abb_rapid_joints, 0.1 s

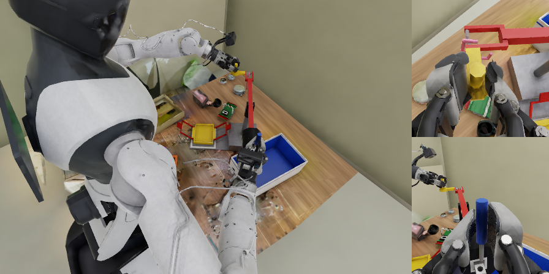R joints -22 3 -21 -121 -27 4 -61, 371 -264 354, 79 52 33, 55 -83 -1, 12. L joints 31 -54 -41 -75 28 -23 -31, 626 121 299, 59 -68 -43, -74 -67 4, 17. Camera -6 -477 919, 35 47 -81, 80 -60 0
T_ROB_R: MoveAbsJ [-21.9,2.9,-20.8,-120.5,-27.4,4.5,-61.1], vmax, fine, tool0;
T_ROB_R: g_MoveTo 12.1;
T_ROB_L: MoveAbsJ [30.6,-53.5,-41.4,-74.7,28.3,-22.8,-30.7], vmax, fine, tool0;
T_ROB_L: g_MoveTo 16.8;

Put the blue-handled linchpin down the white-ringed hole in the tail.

T_ROB_R: MoveAbsJ [-22.1,0.9,-21.2,-119.4,-27.0,5.4,-62.1], vmax, fine, tool0;
T_ROB_R: g_MoveTo 0.0;
T_ROB_L: MoveAbsJ [31.3,-53.2,-40.8,-74.2,28.8,-22.8,-31.1], vmax, fine, tool0;
T_ROB_L: g_MoveTo 11.2;
